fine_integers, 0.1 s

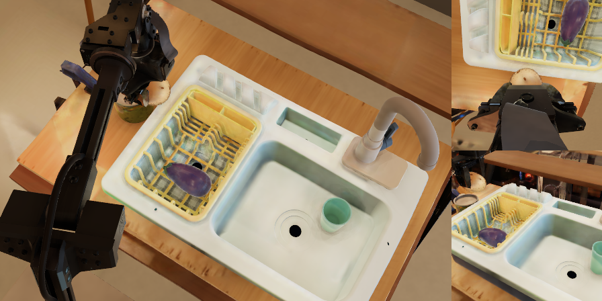R 356 127 116, 2 0 -100, -100 -8 -2, 38. Camera 52 -165 790, 36 20 -91, 48 -87 0
35560,12724,11553,-22989,21236,-276,3841

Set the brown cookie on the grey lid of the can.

36095,15025,10870,-23097,21242,-222,2770
